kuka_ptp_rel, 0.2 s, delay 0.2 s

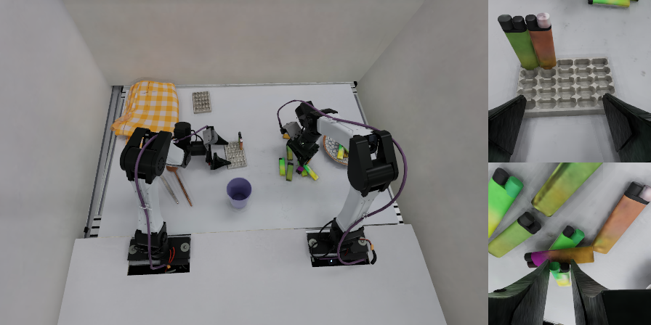R joints 14 106 73 -52 -6 -24, 308 -223 37, 4 13 -99, 63 -78 -8, 22. L joints -12 122 49 44 69 28, 364 75 27, 11 -98 -17, -99 -12 0, 90. Camera -153 38 917, 47 -3 -88, -4 -100 2

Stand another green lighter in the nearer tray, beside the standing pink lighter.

R: PTP_REL {A1 0.05, A2 -0.83, A3 3.84, A4 -4.63, A5 0.00, A6 0.05}
R: GRIP(7.0)
L: GRIP(89.6)
